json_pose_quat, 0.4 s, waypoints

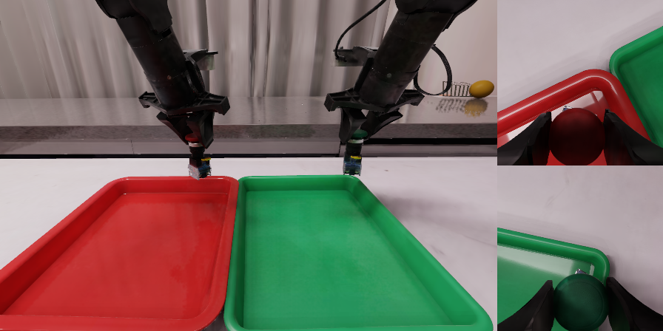R 428 -187 129, 44 12 -89, 26 -97 0, 37. L 420 84 128, 39 -19 -90, -45 -89 -1, 37. Camera 13 -10 244, 92 2 -38, 1 -100 -1
{"right": {"position": [0.428, -0.187, 0.129], "rotation": [0.030, -0.963, -0.126, -0.235], "gripper": 0.037}, "left": {"position": [0.420, 0.084, 0.128], "rotation": [0.046, 0.949, -0.224, 0.219], "gripper": 0.037}}

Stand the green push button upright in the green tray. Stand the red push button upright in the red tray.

{"right": {"position": [0.388, -0.138, 0.114], "rotation": [0.045, -0.954, -0.183, -0.235], "gripper": 0.025}, "left": {"position": [0.389, 0.109, 0.103], "rotation": [0.052, 0.946, -0.228, 0.223], "gripper": 0.025}}
